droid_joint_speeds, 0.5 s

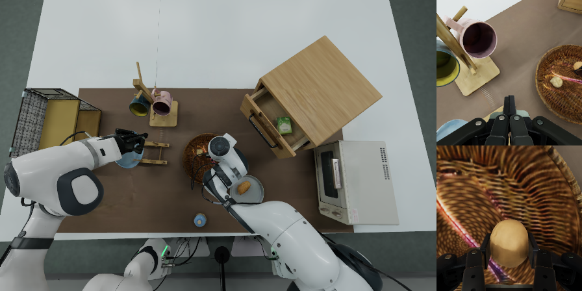R joints 33 31 1 -97 0 127 32, 547 4 27, 0 0 -100, 7 -100 0, 45. L joints -15 -10 8 -124 -26 139 50, 604 305 276, 45 -35 -82, -61 -79 1, 0. Camera 465 13 868, 16 -1 -99, -1 -100 1

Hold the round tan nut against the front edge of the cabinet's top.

[0.00, -0.12, -0.01, 0.07, 0.00, -0.20, 0.02, 0.94, 0.00, 0.00, 0.00, 0.00, 0.00, 0.00, 0.00, 1.00]
